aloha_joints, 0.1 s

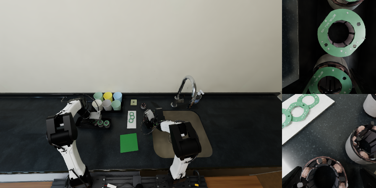R joints 10 105 48 6 -24 -27, 396 -112 24, 48 50 -72, 71 -71 -1, 74. L joints 14 121 91 -63 12 109, 383 306 38, -1 -23 -97, -100 9 -1, 46. Camera -42 -38 849, 66 -3 -75, -2 -100 2
[0.241, 2.114, 1.594, -1.105, 0.216, 1.903, 0.48, 0.175, 1.829, 0.840, 0.097, -0.418, -0.466, 0.77]

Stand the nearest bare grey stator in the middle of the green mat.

[0.240, 2.118, 1.561, -1.095, 0.212, 1.884, 0.26, 0.175, 1.829, 0.838, 0.098, -0.419, -0.466, 0.64]
